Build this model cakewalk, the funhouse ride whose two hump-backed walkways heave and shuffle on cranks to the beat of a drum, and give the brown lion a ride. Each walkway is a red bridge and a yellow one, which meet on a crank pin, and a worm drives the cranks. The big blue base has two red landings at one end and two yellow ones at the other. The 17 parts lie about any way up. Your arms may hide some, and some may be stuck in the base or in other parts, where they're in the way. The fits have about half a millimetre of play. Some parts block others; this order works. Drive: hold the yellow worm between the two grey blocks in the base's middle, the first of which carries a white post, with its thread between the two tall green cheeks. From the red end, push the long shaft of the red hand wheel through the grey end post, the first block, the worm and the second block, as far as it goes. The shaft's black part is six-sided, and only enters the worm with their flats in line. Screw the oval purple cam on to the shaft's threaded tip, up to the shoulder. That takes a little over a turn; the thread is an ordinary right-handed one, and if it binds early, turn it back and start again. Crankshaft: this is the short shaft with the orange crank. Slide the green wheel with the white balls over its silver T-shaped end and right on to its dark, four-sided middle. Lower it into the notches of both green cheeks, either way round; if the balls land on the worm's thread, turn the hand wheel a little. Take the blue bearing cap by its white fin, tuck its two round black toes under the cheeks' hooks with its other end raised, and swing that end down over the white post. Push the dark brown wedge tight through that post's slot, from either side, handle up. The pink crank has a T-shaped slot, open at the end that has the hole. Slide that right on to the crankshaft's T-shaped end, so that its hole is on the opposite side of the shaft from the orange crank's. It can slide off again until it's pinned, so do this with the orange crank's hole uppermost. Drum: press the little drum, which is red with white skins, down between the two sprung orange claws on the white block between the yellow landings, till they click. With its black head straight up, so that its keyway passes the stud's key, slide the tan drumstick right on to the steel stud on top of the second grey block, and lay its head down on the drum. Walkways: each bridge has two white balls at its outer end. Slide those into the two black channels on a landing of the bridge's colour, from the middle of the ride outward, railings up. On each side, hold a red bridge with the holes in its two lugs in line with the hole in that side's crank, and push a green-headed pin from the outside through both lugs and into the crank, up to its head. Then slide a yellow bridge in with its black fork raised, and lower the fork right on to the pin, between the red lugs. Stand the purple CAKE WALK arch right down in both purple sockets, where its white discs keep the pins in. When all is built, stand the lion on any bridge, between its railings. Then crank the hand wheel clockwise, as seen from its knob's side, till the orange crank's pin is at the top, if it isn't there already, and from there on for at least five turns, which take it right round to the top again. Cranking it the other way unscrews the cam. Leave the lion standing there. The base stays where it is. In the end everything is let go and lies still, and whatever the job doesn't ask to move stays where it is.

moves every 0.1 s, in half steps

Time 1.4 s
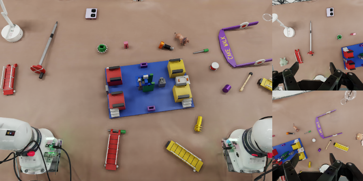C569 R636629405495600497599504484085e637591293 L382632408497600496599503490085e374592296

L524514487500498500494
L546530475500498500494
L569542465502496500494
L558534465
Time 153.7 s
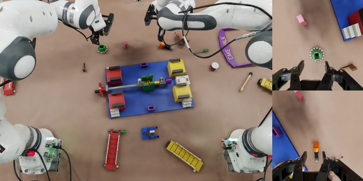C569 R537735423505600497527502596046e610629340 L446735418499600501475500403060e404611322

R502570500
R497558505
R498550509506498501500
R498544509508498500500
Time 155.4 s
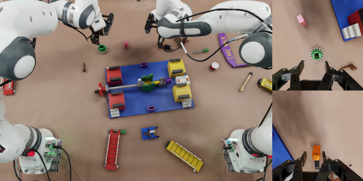C569 R537749421505600496526503596046e608634342 L446735418499600501475500403060e404611322

R498516511508500499500
R500516508508500499500
R500516508508500499500
R500516508508500499500
R498516509508500499500
R498516509508500499500
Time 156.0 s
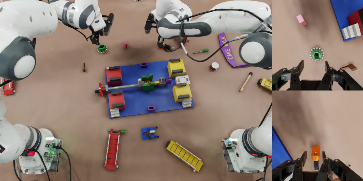C569 R537749422505600497526502597046e608634342 L446735418499600501475500403060e404611322

R499514504
R499512504
R499510506
R499510506
R499510506
R499510506
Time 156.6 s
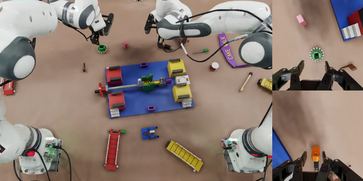C569 R537750422506600497526501597046e608634342 L446734418499600501475500403060e404611322

R499510506
R498508502
R498506500
hold
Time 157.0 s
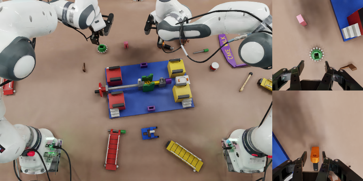C569 R537751422506600499526500597046e608634342 L446734418499600501475500403060e404611322

hold
hold
hold
R500500502500500500460
R500500502500500500460
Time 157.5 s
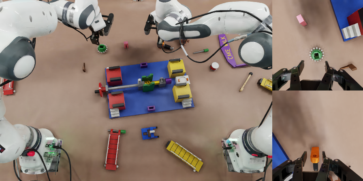C569 R537751422506600499526499596039e608634342 L446734418499600501475500403060e404611322

R500500500500500500460
R500500500500500500468
R500500500500500500475
R500500500500500500475
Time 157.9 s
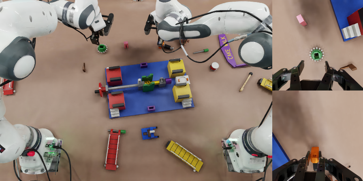C569 R537751423506600499526499596025e608634342 L446734418499600501475500403060e404611322

R500500500500500500475
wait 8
L500524498500486498500
L501546496500472498500
L502560498500468498500
L504568501500470498500
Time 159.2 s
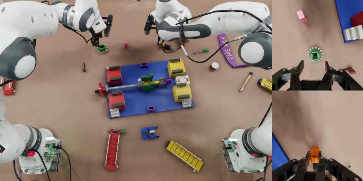C569 R537751423506600499526499596025e608634342 L444739417498600500485500401060e404612322

L509556504500478498500
L514548508499484496500
L516542507499490496500
L516530509499492496500
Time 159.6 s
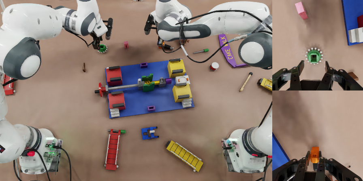C569 R537751423506600499526499596025e608634342 L444745416497600500490500400060e406614324

L516530509501492496500
L516530511501494496500
L516530509501494494500
L516534509499494494500
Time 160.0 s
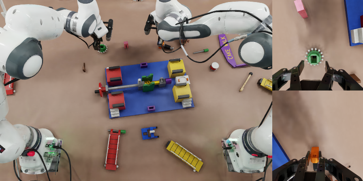C569 R537751423506600499526499596025e608634342 L444747417497600500491500400060e407615325

L516534507499494494500
L516534507499496494500
L516528509499496494500
L516522509499496494500
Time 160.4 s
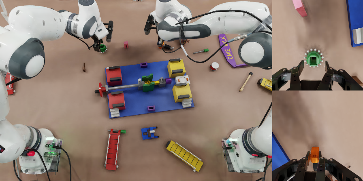C569 R537751423506600499526499596025e608634342 L443750416497600500491500400060e407616326

L516518509499496494500
L518514511499496494500
L518514511499496494500
L518514511499496494500
L518514511499496494500
L518514511499496494500
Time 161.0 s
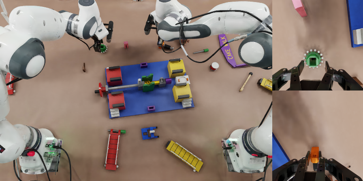C569 R537751423506600499526499596025e608634342 L444750416498600500492500400060e408617326

L514512512
L510510512
L506506509
L501502508
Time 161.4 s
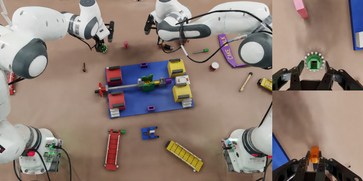C569 R537751423506600499526499596025e608634342 L445752417499600500493500400060e408618327

L501500506
L501498506
L501500504
L501500504
L499500504
L501500504
L501500504
L501500504
L499500504
L499500504
L499500504500500498460
L501500504500500498460
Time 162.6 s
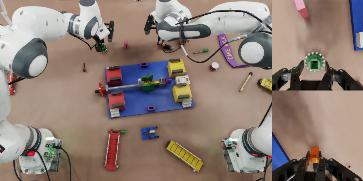C569 R537751423506600499526499596025e608634342 L445752417499600500494500400052e408618327

L501500504500500498460
L500500502500500500460
L500500502500502500464
L500500502500502500464
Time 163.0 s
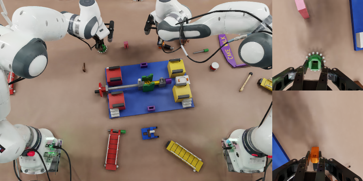C569 R537751423506600499526499596025e608634342 L445752417499600500494500400036e408618327

L500500502500502500464
hold
hold
hold
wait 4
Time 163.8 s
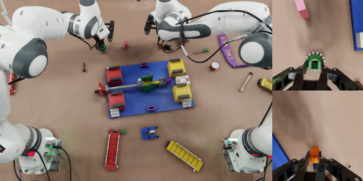C569 R537751423506600499526499596025e608634342 L446752418499600500493500400036e408618327

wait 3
R500470500 L500472500
R500442500 L500442498
R497408486496510499490 L511412482505506505490
R495378472493520497490 L521386461510514510490
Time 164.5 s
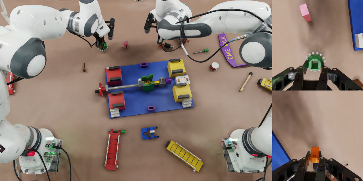C569 R537747423506600500528498596025e608632341 L447746419500600502491502400036e408617325

R491376453487532494490 L531392437517520517490
R489388439485538495490 L537408416522522520490
R489416441485532495490 L526436412518518521490
R487432439485534495490 L524448412520518519490
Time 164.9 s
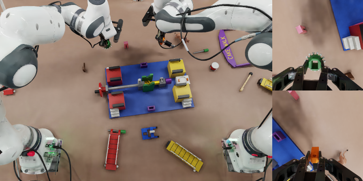C569 R536733417509599495544500590025e608626337 L456734412492599511477509403036e408609316

R486436437483536495490 L521452419524520520490
R486442446483532497490 L516456432523518516490
R485434444483534497490 L521452429523518516490
R485428442483536497490 L525448426523520516490
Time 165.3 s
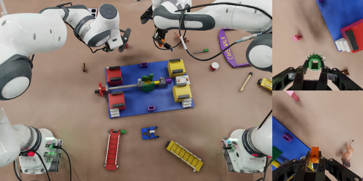C569 R535728411511599488560503580025e607624335 L462729403485596523464517408036e408605308

R486432446483532497490 L518452434521518514490
R485428442483532497490 L523450428523520514490
R484424438483536497490 L523448427523522516490
R485430444485532497490 L516452432521518514490
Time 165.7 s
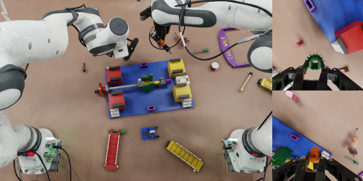C569 R533721404511598481573505568025e606622333 L470723395482591536451523416036e408602301

R485428442485532497490 L519448427521518516490
R484426438483534497490 L521444427524520518490
R485432442483532497490 L514450436521518516490
R485428440483532497490 L520448431523518516490
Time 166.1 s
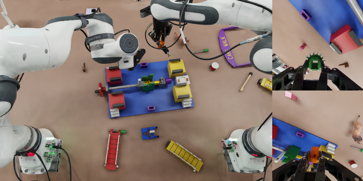C569 R531714398510596475584505554025e606620331 L476717387479585548439527425036e407600295

R484424438483534497490 L521446429523520516490
R485430442485532497490 L518452435523518514490
R485426440485532497490 L524448430523520514490
R484422436483534497490 L526446430525522516490
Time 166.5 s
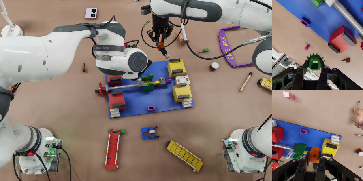C569 R530708392508595469593504538025e607618329 L483711379478578559429528436036e407598291

R485428440484530499490 L519450437523520514490
R485426440484532499490 L522448435523522514490
R486424436483534497490 L526446434525524514490
R489430439486530499490 L521450441523520512490
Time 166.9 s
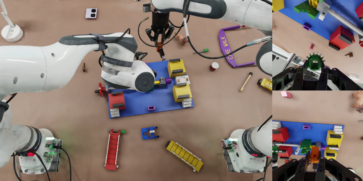C569 R527701386504593463598504520025e607615327 L490705370480570569419527448036e407598287

R488428437485532497490 L525446438525522514490
R489426433483534497490 L529442436527524513490
R492432434483530497490 L526446444525522512490
R493430432483530497490 L530444441527522511490
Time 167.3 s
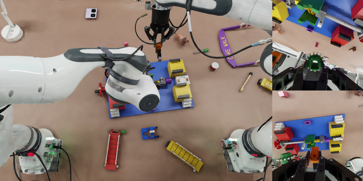C569 R525693380500591458600501502025e608613325 L496700361483561577411524462036e407597284

R495428428483534497490 L534440441527524513490
R498434433486530499490 L531444449525522512490
R504448446490520500490 L536442444527524513490
R509462460492508501490 L542438443527526515490
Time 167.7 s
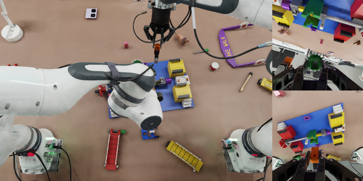C569 R523688374496589456599498488025e609610322 L502694353489551585406522475036e408597280

R508472468493504503490 L537442450525524514490
R505476473493502503490 L543442447525526516490
R503478475491502506490 L547440444528528517490
R504476477493500505490 L542446451525524516490
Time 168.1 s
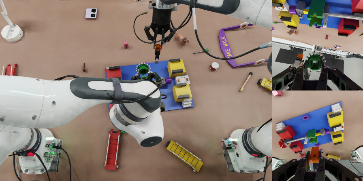C569 R524688374497589455599497487025e610609321 L508687344496541591402516489036e408597277

R502474477493500505490 L543446447525524516490
R502474477493500505490 L545450449525524516490
R501474475493500505490 L544452453525524516490
R501474475493500505490 L534464465521518512490
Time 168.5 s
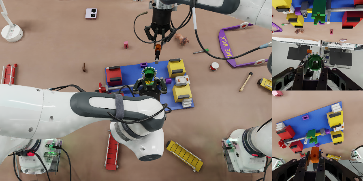C569 R524688374497589455599497487025e610609321 L514682337504533594400509501036e409597275

R501474475493500505490 L534468477518516511490
R501474475493500505490 L534470485518516511490
R501474475493500505490 L535470489518516509490
R505476481495498505490 L529474491516514507490
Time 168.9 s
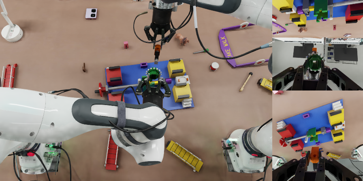C569 R524686372495588454599499486025e610608321 L518679335509527596400504509036e409598274

R506482487 L520480496513510506490
R507490493 L515486503511506502490
R503498495 L512490510508504500490
R503500495 L511490514506504501490
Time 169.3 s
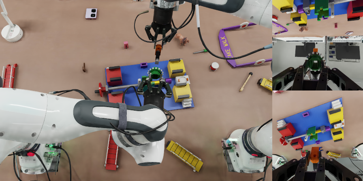C569 R524684371495588453599499486025e611607319 L520679335511526596401502511036e410598274

L510492521506502501490
L509492517506504501490
L510492512506504499490
L509492506506504499490
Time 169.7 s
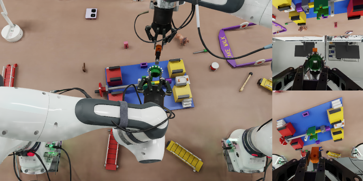C569 R524684371495588453599499487025e611607319 L520679337510525596401501510036e411598275

L511490504504504499490
L511490502504504499490
L511490502504504499490
L509492502504504499490
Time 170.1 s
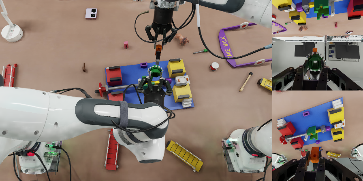C569 R524684371494588453599500488025e611607319 L520679337510525596401501510036e411598275

L509492502504504499490
L509492502504504499490
L509492502504504499490
L509492502504504499490
L509494502
L506496501
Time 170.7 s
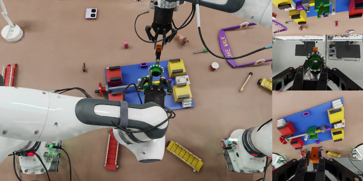C569 R524684371494588453599500488025e611607319 L520678338511524597401501511036e411598275

L504498499
L504500497
L504500497
L504500497
L504500497
L504500497
L502500498
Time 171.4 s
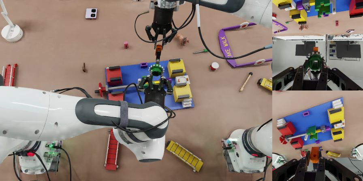C569 R524684371494588453599500488025e611607319 L521678338512523597401501512036e411598275

L501500496
hold
hold
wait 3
L501502506
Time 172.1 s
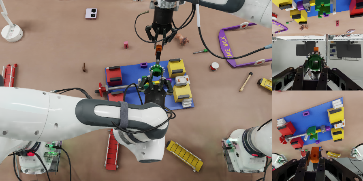C569 R524684371494588453599500488025e611607319 L521678338512523597401501512036e411599275

L502504512
L502504512
L505506513502500500490
L505506513
